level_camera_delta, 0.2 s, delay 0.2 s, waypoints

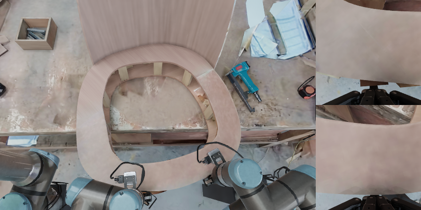R 241 865 19, 0 100 -1, 89 0 45, 0. L -67 870 -60, 1 100 -1, 100 0 9, 0. Camera 999, 2 94 35, 100 -2 0

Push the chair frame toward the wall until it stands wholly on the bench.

R498496506501501500500 L498498508500500502501
